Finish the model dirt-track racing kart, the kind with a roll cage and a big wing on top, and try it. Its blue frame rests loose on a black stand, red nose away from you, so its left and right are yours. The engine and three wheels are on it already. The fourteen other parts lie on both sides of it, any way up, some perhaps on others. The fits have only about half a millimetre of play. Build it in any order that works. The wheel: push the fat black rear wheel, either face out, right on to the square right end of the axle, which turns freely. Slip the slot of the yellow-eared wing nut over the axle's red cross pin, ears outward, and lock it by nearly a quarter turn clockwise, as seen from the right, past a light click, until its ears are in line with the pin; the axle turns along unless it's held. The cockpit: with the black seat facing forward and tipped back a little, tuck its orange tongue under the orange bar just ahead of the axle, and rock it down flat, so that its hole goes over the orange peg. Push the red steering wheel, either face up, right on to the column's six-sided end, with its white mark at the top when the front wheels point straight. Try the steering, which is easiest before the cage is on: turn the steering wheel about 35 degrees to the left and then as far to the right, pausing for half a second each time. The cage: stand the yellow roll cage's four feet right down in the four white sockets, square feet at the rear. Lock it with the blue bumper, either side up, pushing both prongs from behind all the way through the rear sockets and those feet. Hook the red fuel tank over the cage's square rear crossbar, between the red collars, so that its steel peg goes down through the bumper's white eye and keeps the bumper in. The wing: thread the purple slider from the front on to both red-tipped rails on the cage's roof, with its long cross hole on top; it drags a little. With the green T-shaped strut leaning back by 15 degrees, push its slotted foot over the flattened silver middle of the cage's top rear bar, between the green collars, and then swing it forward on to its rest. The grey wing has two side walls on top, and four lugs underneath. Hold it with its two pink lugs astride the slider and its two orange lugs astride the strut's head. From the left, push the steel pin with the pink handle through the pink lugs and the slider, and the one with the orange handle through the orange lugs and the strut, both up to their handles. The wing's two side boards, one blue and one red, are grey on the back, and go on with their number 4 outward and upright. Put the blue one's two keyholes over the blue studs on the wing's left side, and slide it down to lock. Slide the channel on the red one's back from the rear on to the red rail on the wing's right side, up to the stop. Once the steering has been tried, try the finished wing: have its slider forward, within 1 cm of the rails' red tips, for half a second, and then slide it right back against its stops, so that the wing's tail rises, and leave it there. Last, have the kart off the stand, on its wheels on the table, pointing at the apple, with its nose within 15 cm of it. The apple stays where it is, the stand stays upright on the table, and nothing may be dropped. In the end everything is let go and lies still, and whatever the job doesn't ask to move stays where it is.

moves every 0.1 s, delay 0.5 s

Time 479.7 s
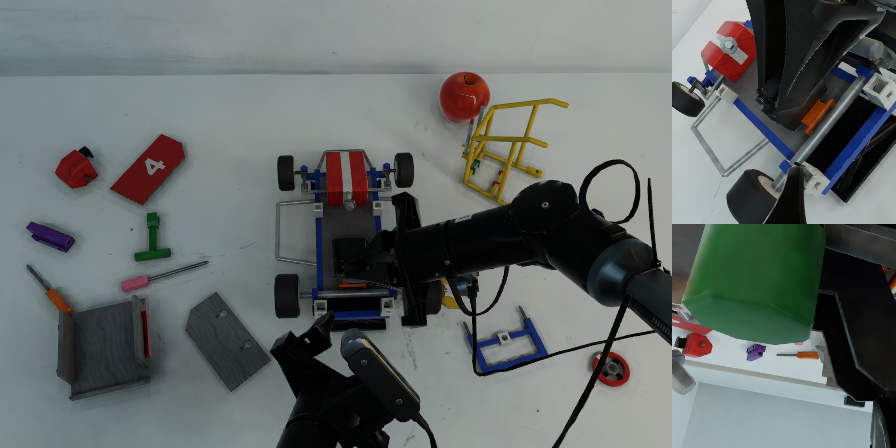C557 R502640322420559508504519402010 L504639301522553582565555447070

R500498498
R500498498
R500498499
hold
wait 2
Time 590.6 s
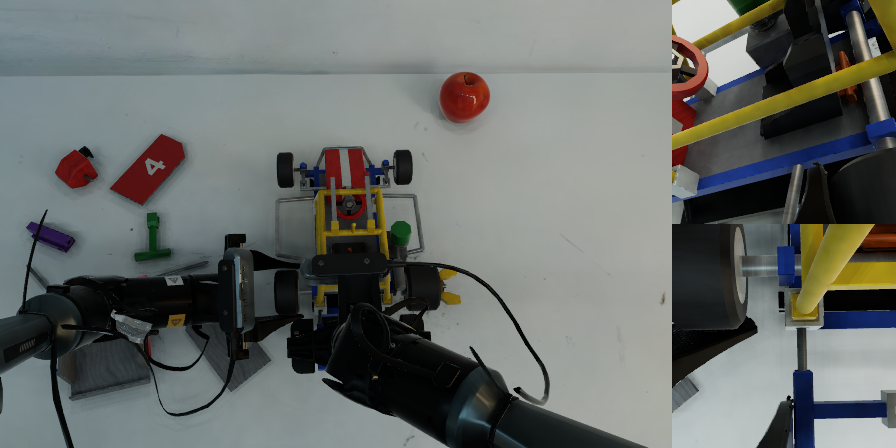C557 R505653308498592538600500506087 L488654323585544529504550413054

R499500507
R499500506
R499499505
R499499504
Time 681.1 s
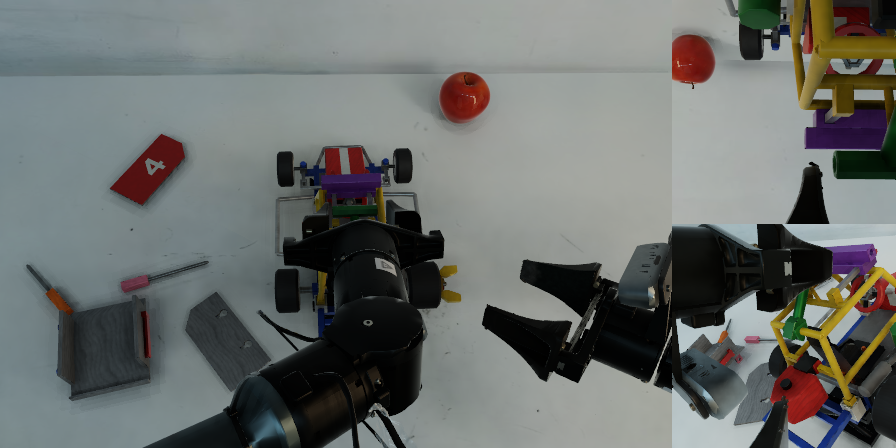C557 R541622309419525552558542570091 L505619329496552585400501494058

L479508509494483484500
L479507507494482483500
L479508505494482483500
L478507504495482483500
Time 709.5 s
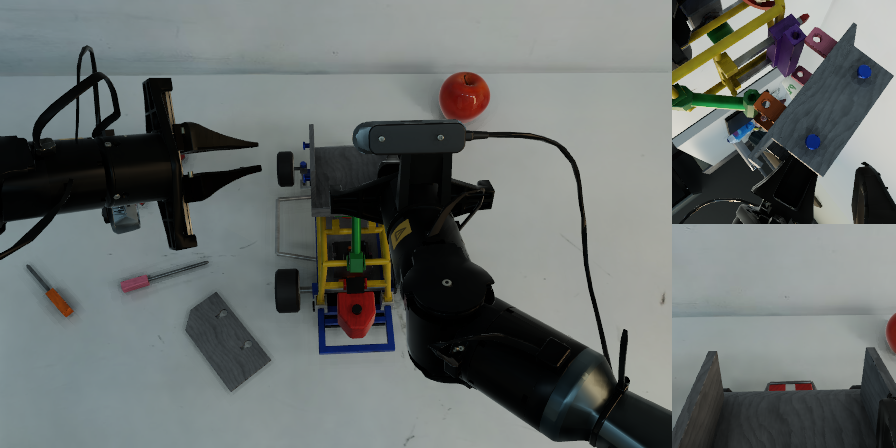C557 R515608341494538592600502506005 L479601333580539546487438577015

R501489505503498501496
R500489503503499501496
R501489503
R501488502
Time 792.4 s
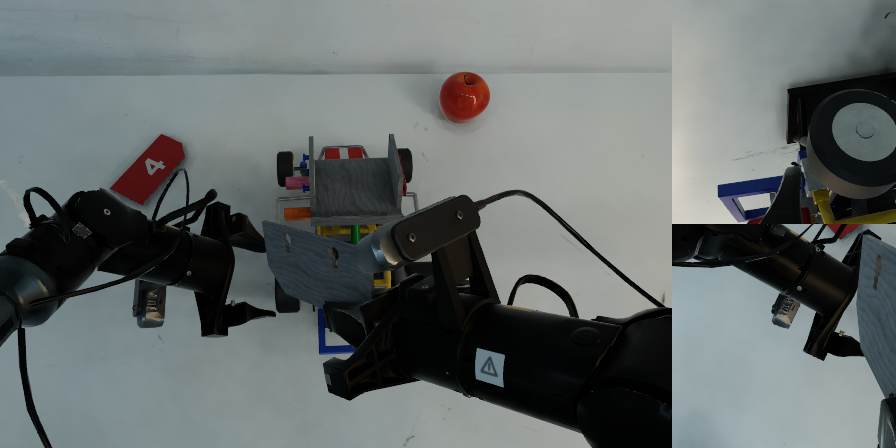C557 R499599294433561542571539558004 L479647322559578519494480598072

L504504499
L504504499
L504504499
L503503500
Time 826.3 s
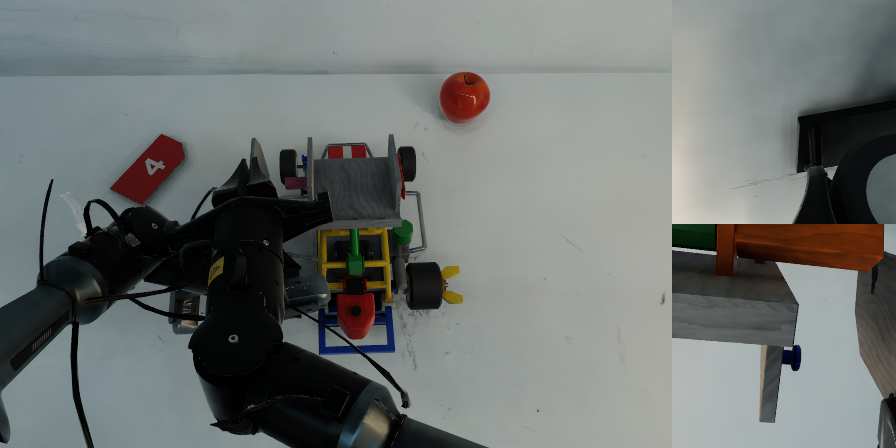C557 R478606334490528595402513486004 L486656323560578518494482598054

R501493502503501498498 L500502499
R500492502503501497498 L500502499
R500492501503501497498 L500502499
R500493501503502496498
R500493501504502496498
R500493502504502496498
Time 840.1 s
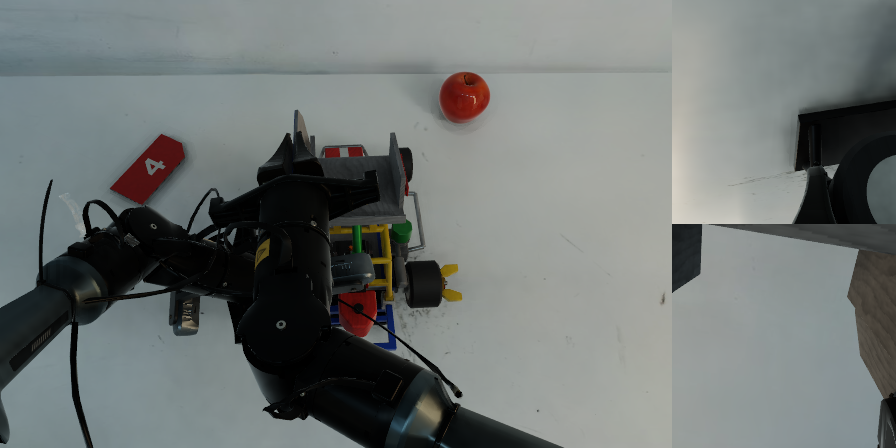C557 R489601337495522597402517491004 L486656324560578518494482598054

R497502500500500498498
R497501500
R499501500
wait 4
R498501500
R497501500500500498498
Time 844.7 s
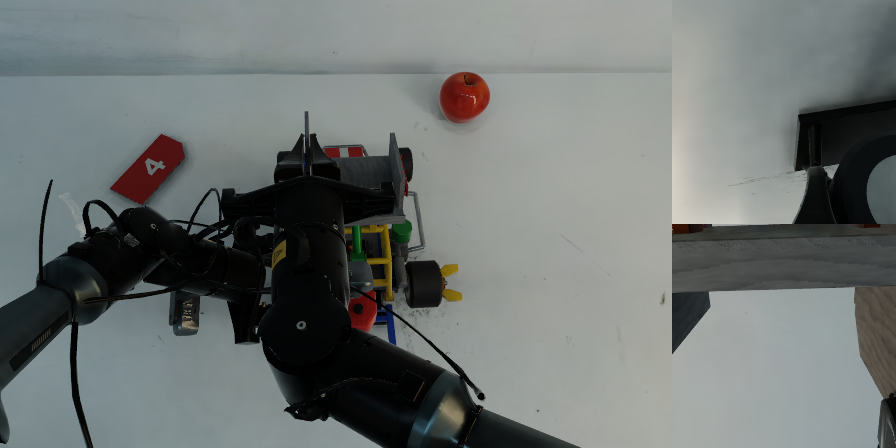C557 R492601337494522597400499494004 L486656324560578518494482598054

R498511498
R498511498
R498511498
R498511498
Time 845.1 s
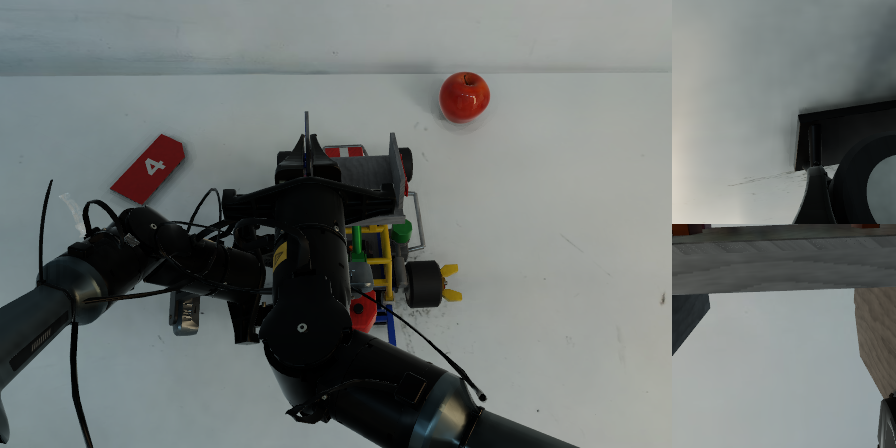C557 R492601337494522597400499494004 L486656324560578518494482598054

R498508499
R498505499499499499498
R499505499
R499505499499500499498
R498506499
R498506499
R498506499
R498506499499499499498
R497506499
R497506499
R497506500499500499498
R498506500
R498506500
R498506500
R499506500
R499506500
R498505500
R498505500
R498505500
R498505500
R498505500
R498505500
R498505500
R498505500
R498505500
R498505500
R498506499
R499507499
R499509498
R499510498
R499511498
R499512498
R499512498
R500511498
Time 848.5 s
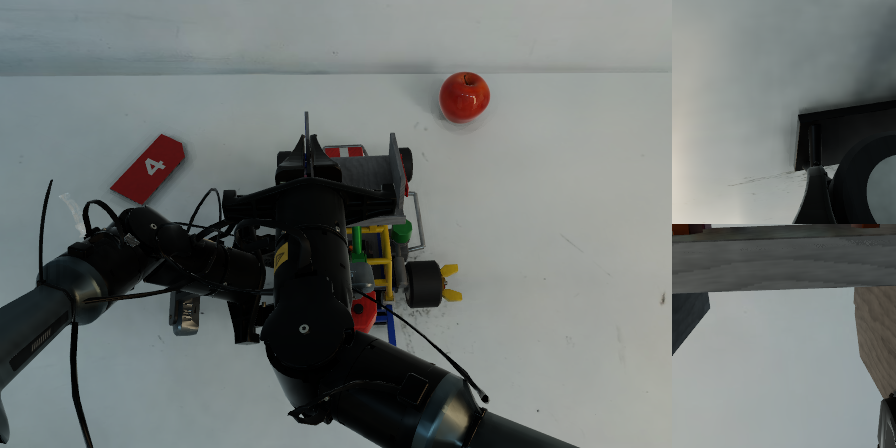C557 R492601337493522597400499494004 L486656324560578518494482598054

R500511499
R500511499
R500511499
R500511499
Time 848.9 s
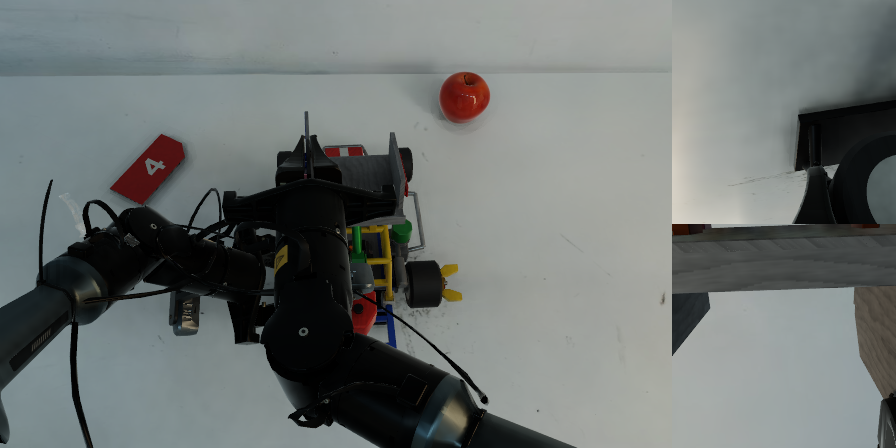C557 R492601337493521598400498493004 L486656324560578518494482598054

R500511499
R500511498
R499508499
R499505500499500499498
R500505500
R500506499
R499506498
R499506498
R498506498499499499498
R498506498
R498506499
R498506499
R498506500499500499498
R498506500499501499498
R499506500
R500506500499500499498
R500506500
R499506499499499499498
R498505498
R498506498
R498506498
R498506498
R498506498
R498506498
R498506499
R498506499
R498506499
R498506498
R498506498
R498507499
R499508499
R498510498
R498511497
R498512497
R499512498
R499512498
R498512498
R498512498
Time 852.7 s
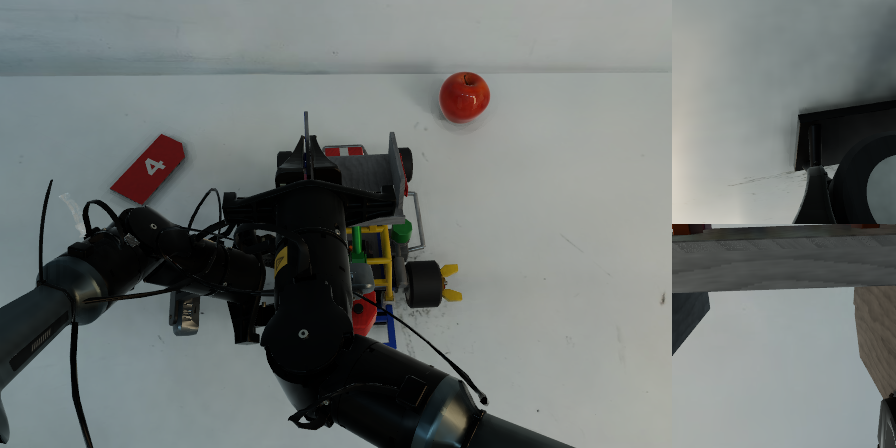C557 R492601337493520598400499493004 L486656323560578518494482598054

R498512498
R498512499
R499512499
R498512499
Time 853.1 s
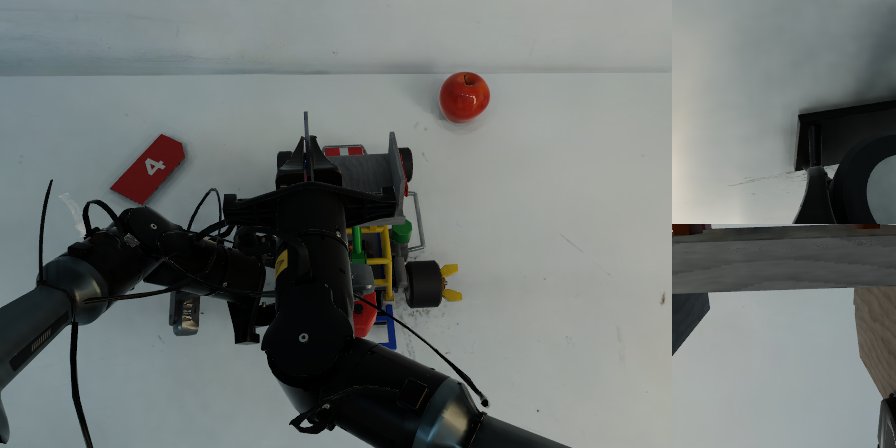C557 R492601336493519598400499493004 L486656323560578518494482598054

R499509499
R499505500499500499498
R499506499
R500506499499501499498
R500506498
R499505498499500499498
R499505498499499499498
R499506499499498500498
R498506499499499499498
R497507500499500499498
R497507501498501499498
R498506501499502499498
R499506501
R500506500499500500498
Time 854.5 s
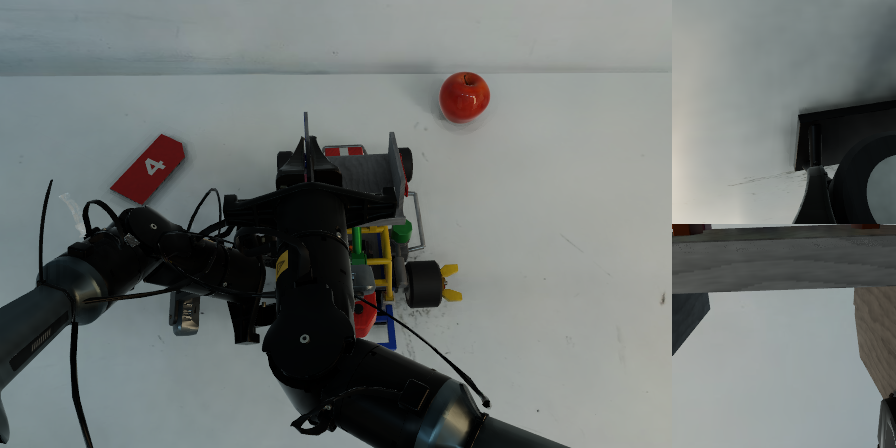C557 R492601336492519598400499493004 L486656323560578518494482598054

R500505499
R500505498499498500498
R499506498
R498506499499500500498
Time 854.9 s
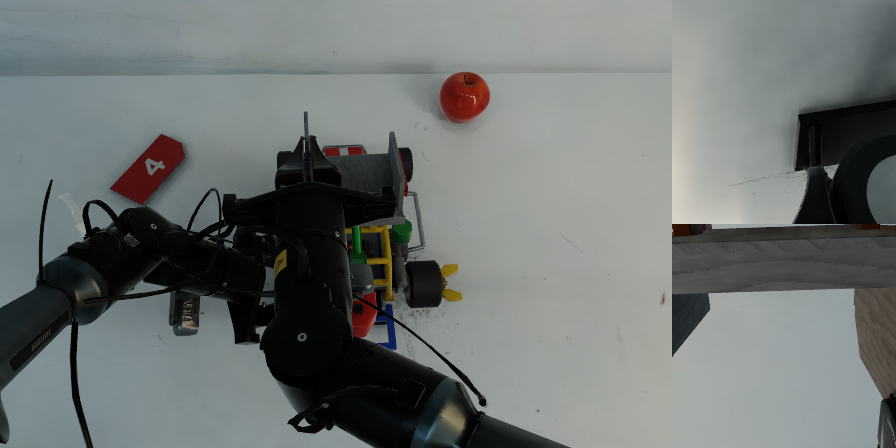C557 R492601336493519598400499493004 L486656323560578518494482598054

R498506500
R499506500
R499506500
R498506500
R498506500
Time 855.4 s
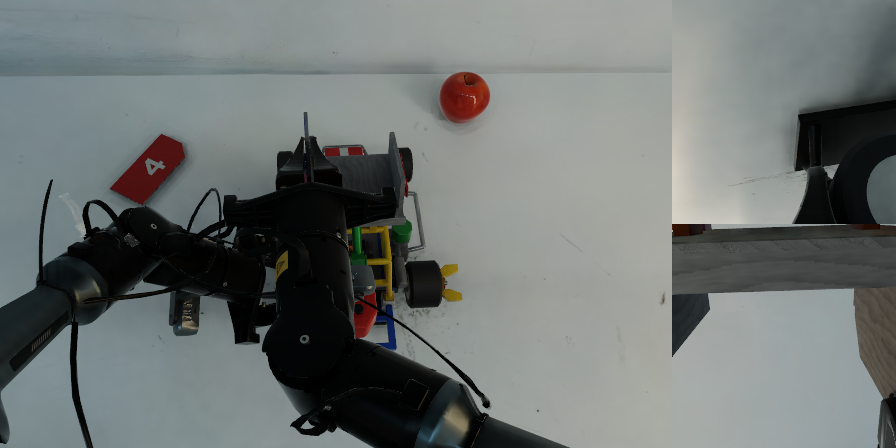C557 R492601336492519598400499493004 L486656323560578518494482598054

R499506500
R499506500
R498506500
R498506499
R499507498
R499508498
R499510499
R500511499
R500512499
R500512499
R500512499
R500512499
R500512499
R500512499
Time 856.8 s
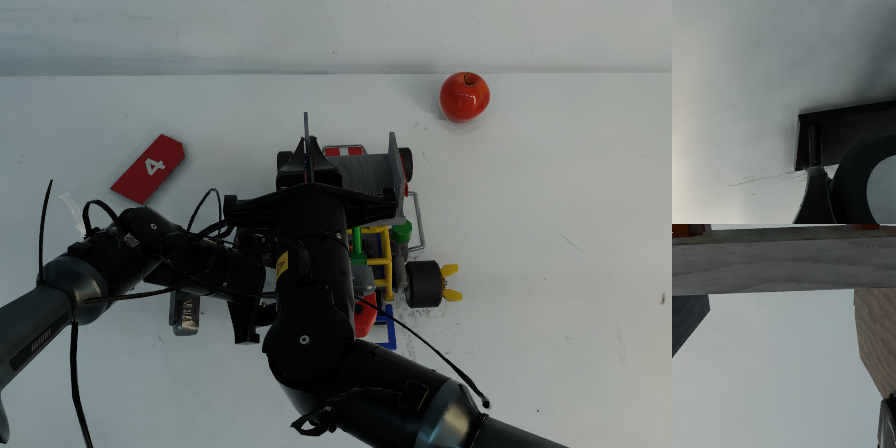C557 R492601336492519598400498493004 L486656323560578518494482598054

R500512499
R500512499
R500512499
R499505500
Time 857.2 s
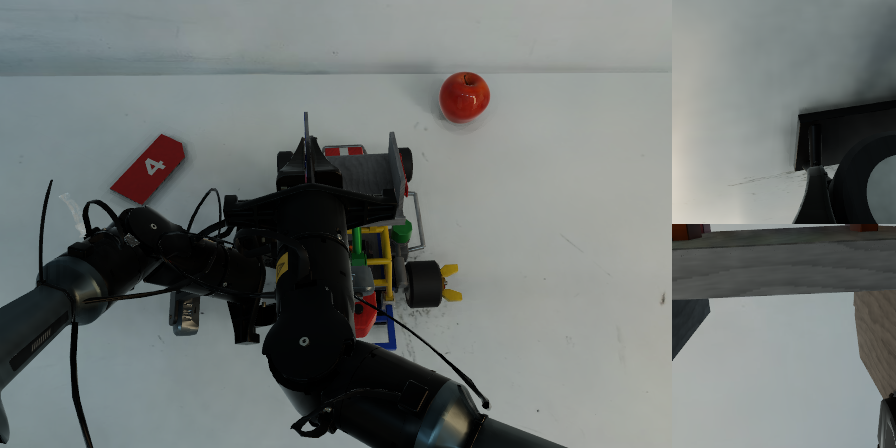C557 R492601336493519598400498493004 L486656323560578518494482598054

R499497501499499498498
R499497501
R497499500
R497499500
R498498500
R497498500
R497499500
R498499500
R498499500
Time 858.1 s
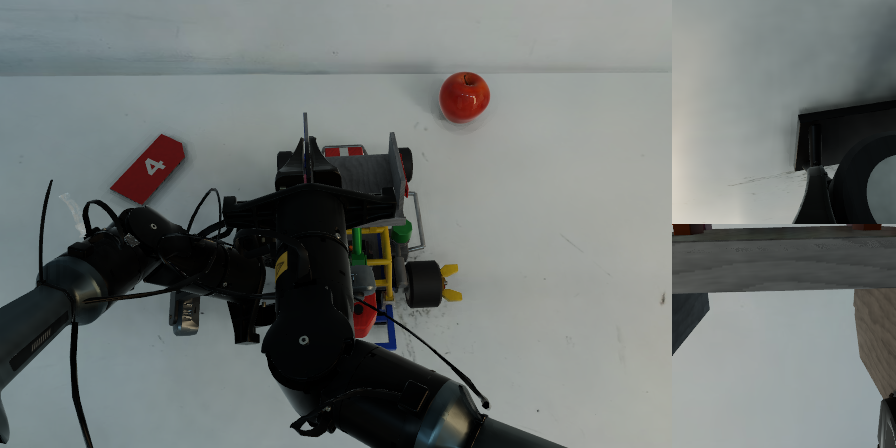C557 R492601336492519598400500492004 L486656323560578518494482598054

R498499500
R498502499
R499505498499500500498
R499506498
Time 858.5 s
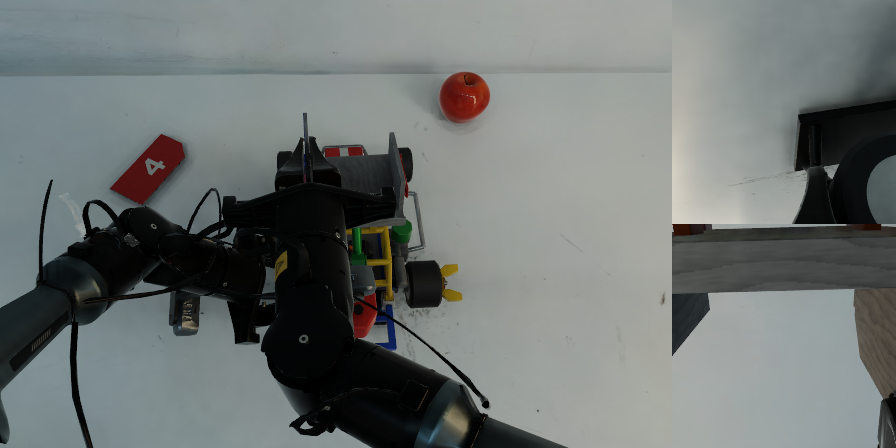C557 R492601336492520598400500492004 L486656323560578518494482598054

R500507499
R500509499
R501510498
R501511498
R501511498
R501510499
R501505499
R501505499
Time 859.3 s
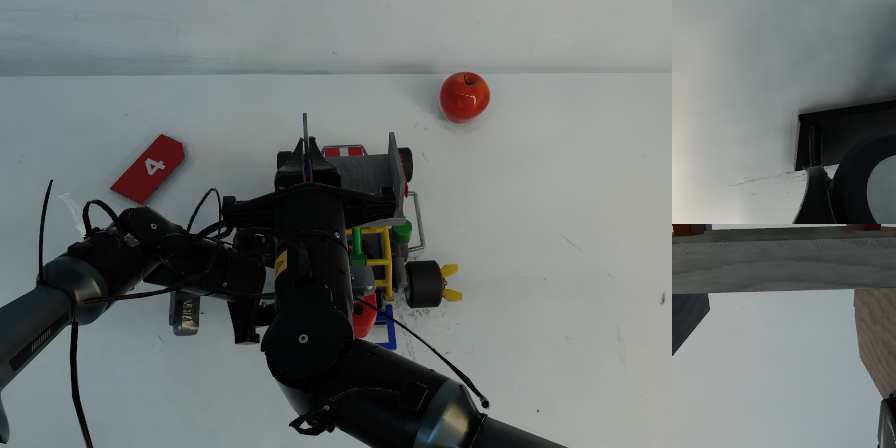C557 R492601336492520598400500492004 L486656323560578518494482598054

R501505499
R501505499
R501505499
R501504499
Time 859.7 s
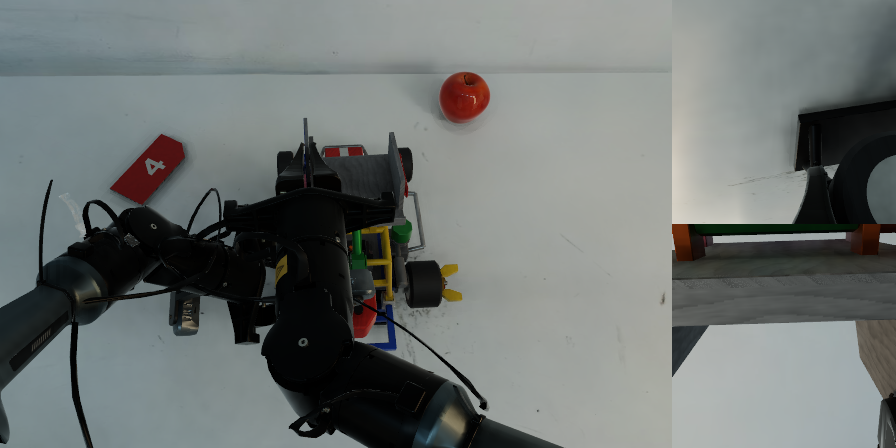C557 R492602336493520598400499492004 L486656323560578518494482598054

R500503499
R499501500499499500498
R499501500499499500514 L500500500500500500517
R499501500499499500511 L500500500500500500517
R498500499500499500506 L500500500500500500513
R497492500
R497487500503499502500
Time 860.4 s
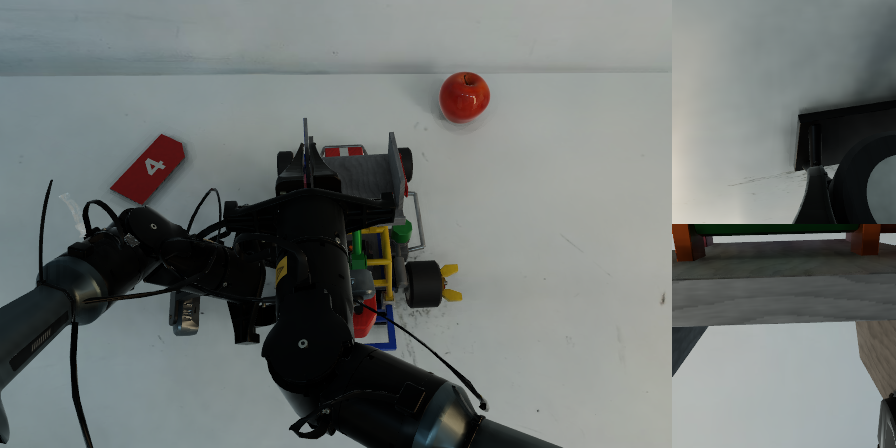C557 R492603336492520598400499492004 L486656323560578518494482598054

R498485501503499502500
R498486501503499502500
R498487501503499502500
R498490500
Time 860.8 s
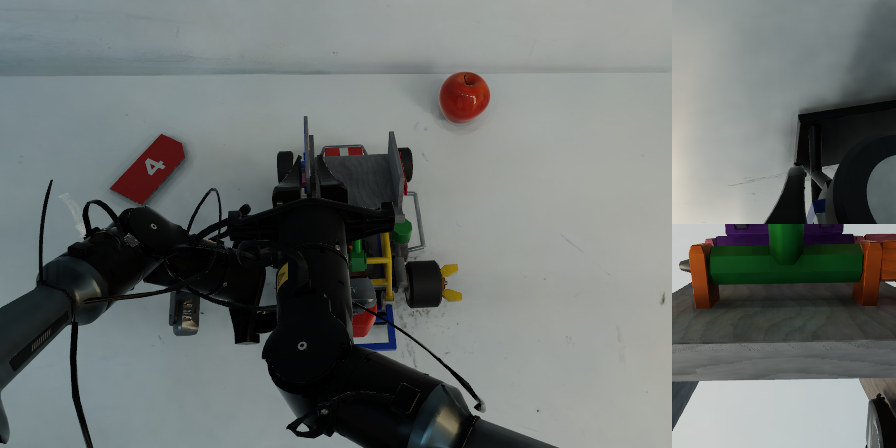C557 R492607335493524597400501493014 L486656323560578518494482598069

R499492500
R500494500
R500496500
hold
hold
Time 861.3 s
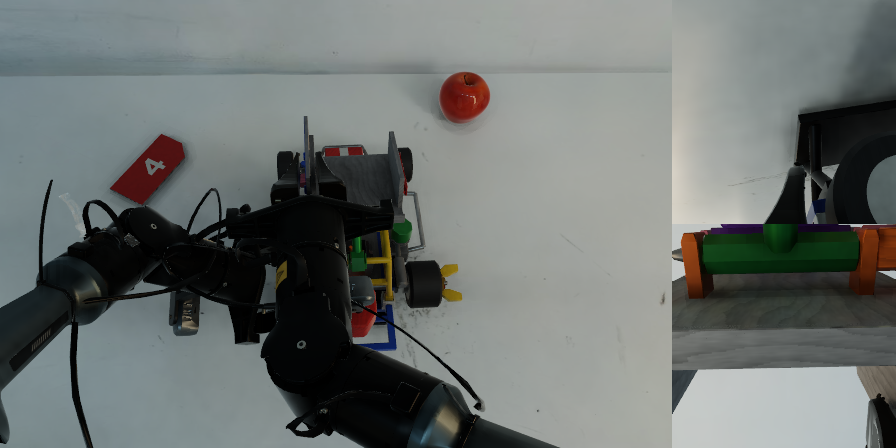C557 R492606336493523597400500493014 L486656323560578518494482598069

hold
hold
R500498490 L497495499
R500496479499499500500 L493490497
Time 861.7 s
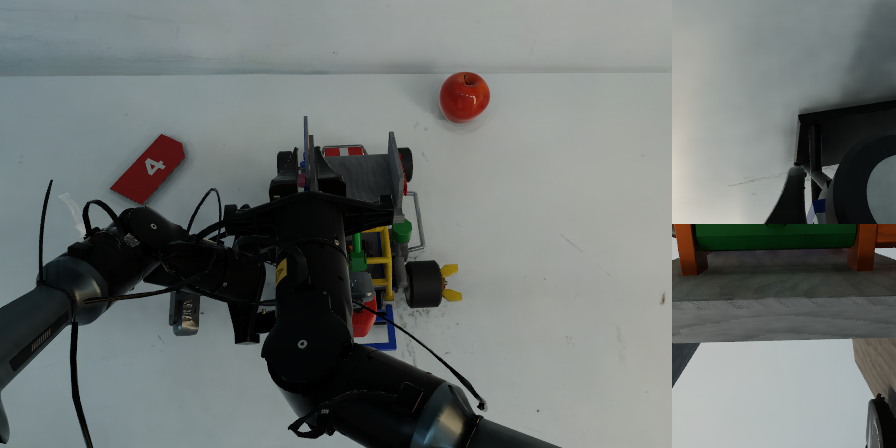C557 R492604336492521597400500492014 L486656323560578518494482598069

R504496467497501504500 L486483496501501500500
R510499460495503508500 L480476494501502501500
R512503467494504508500 L482478494
R517507473492506512500 L481481497505505502500
R521510476489508515500 L479483501509508503500
R528513478487511517500 L480486506513511504500
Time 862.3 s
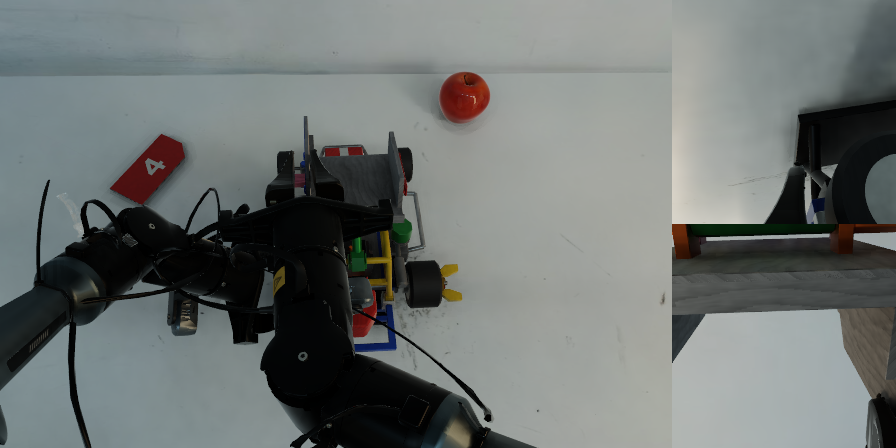C557 R491602332490521597401499490014 L485655323560578518494481598069

R533514481486513517500 L483490508514512505500
R536515484486514517500 L487492510514513505500
R538516486486514516500 L488491512514513505500
R541517488486515516500 L489491514515512506500
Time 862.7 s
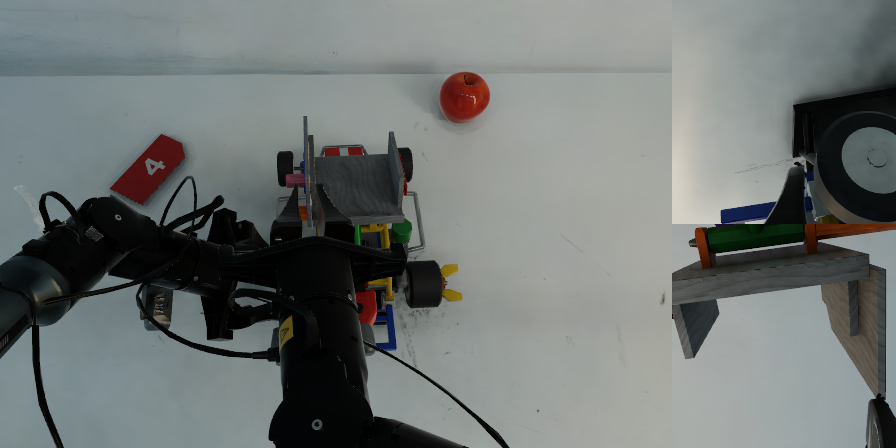C557 R493600321489525596401486492014 L479650323559578519496479598069

R543518490485516515500 L490493515515512506500
R546519492485517515500 L490495516514512507500
R546519493486518514500 L490495517514512507500
R546519492486518514500 L489496519515511507500
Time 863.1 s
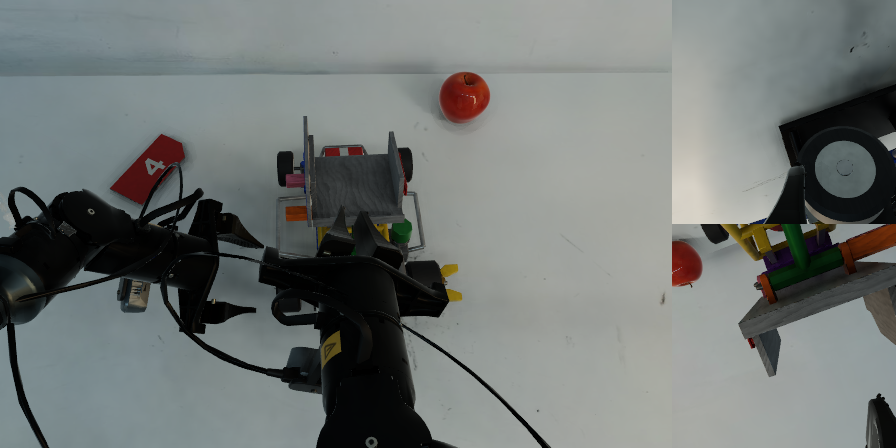C557 R503601315495536593406466508014 L473648325558578523509466594069

R545519492486518514500 L489497519515511507500
R545519491487518514500 L489497520515511507500
R544519490487518514500 L489496520515511507500
R542519489487518514500 L489495520515511508500
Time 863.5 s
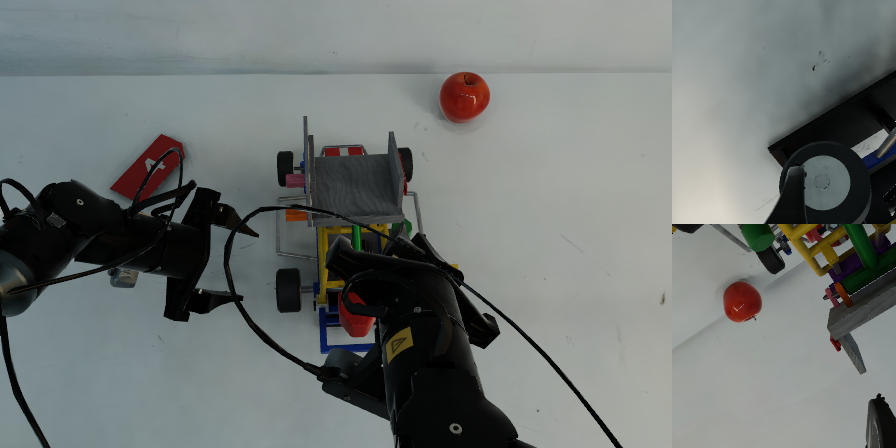C557 R516603312501548588417452527014 L471646329557578526524454586069

R541519488487518515500 L490495520515511508500
R540518487488519515500 L490496521514511508500
R537517487489518515500 L489497520514511508500
R525515489492513510500 L491497515510508506500
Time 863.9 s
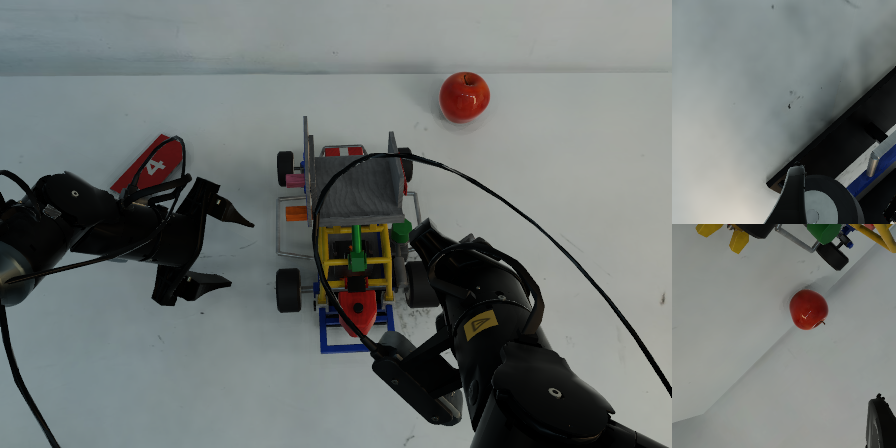C557 R530606311508559580433444548014 L468647334555578530538445575069

R521514489492511509500 L492496514510507506500
R519513490493511509500 L493496514509506505500
R519513490493511510500 L492496514510506506500
R514511492494508507500 L493496512508504504500
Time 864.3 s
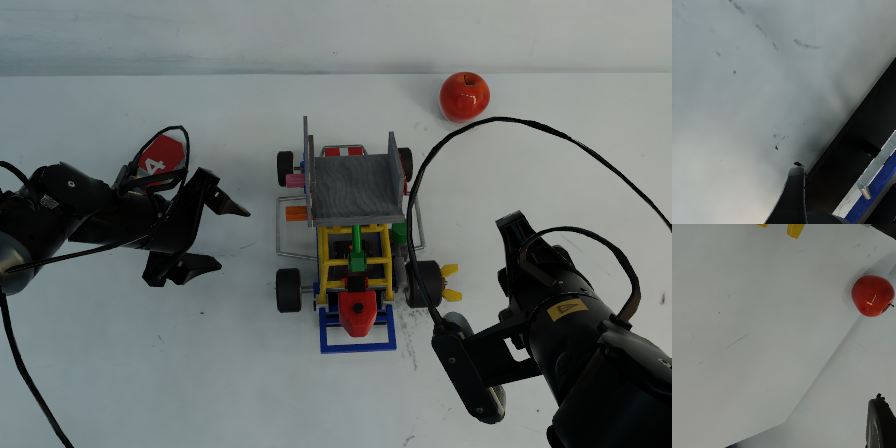C557 R544609309512569571454441566014 L465646339553578534551439561069

R511510492495507507500 L494496511507504504500
R509510493496506506500 L494496511506504503500
R508510493496506506500 L495496510506504503500
R507510494496505506500 L494496510506503503500
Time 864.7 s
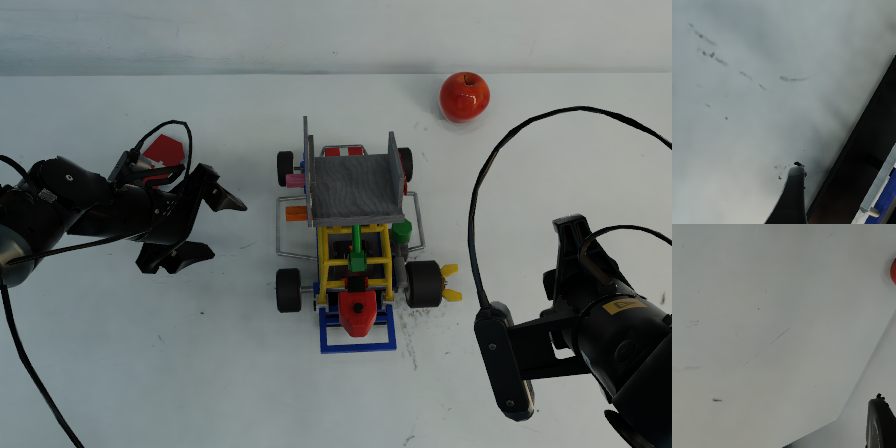C557 R552611306514575565470440574014 L464647342552577536559437551069

R506509494496505506500 L495495509506503503500
R506508495496505506500 L495495510506503503500
R505508495497504506500 L495495509505502503500
R502508496497503504500 L496495508504501502500
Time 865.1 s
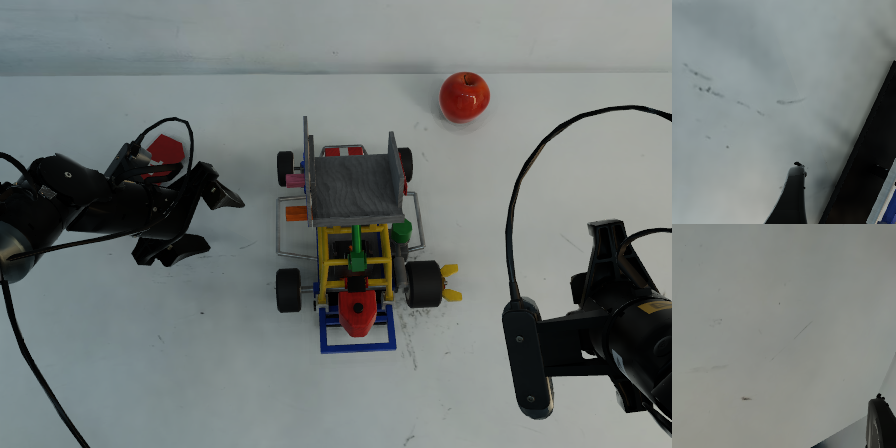C557 R556612304514578562481441579014 L462647345551577538564437544069

R499507497497501502500 L497495506503501501500
R498507498 L497496506503501501500
R498507498 L497496505
R498507498 L497495505
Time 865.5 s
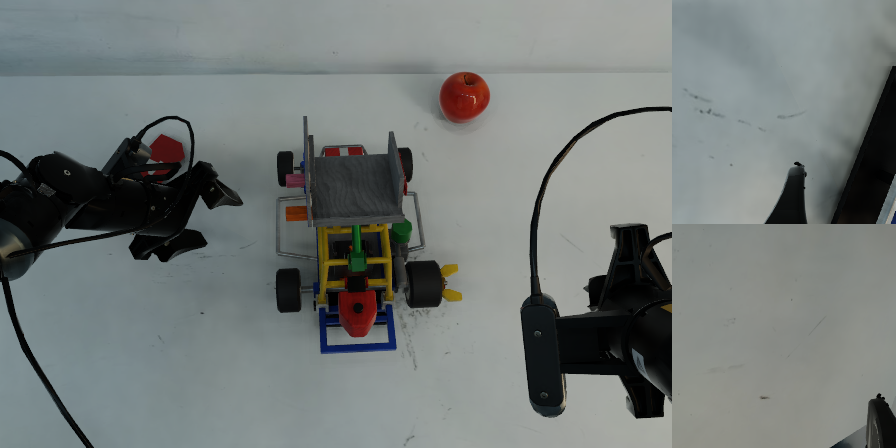C557 R559613303513579560488442580014 L461647346550577539566437540069

R498507498 L498496504
R499506499 L499497502
R500505499
R500504500
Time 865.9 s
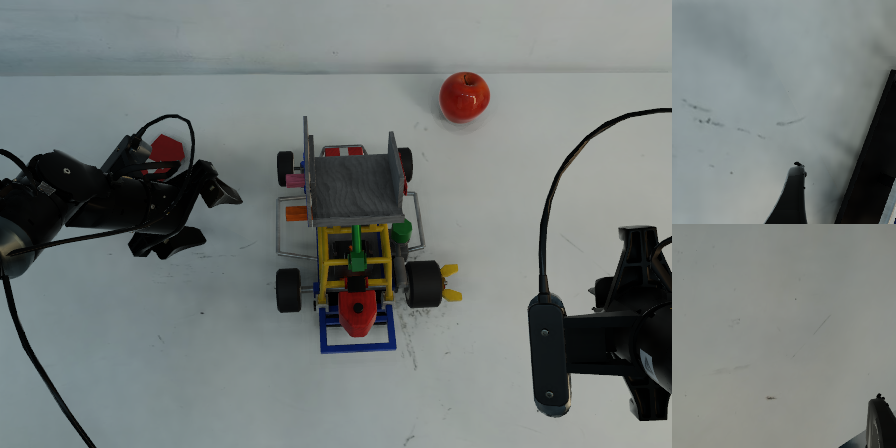C557 R559613303512580559490442581014 L461647347550577540567437538069

R499503500
hold
hold
hold
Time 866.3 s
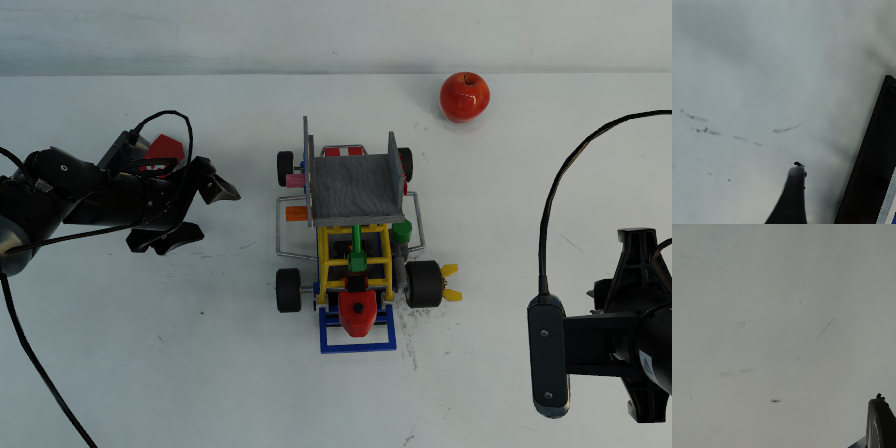C557 R559614302512581558491443582014 L461646347550577541568436537069

R508501496500505506500 L497500506504503503500
R517503492499511511500 L494500511508506506500
R522502489498516516500 L491501516510509508500
R523500487499518517500 L489503517511510509500
